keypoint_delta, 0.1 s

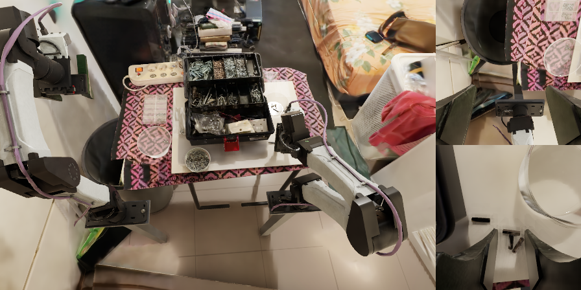R 239 822 424, 4 77 63, 100 1 -7, 33. L -405 549 441, -2 89 46, 100 -1 6, 87. Camera 836, 0 89 46, 100 1 0

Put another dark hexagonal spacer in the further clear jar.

R501507498496498502505499502 L500500500
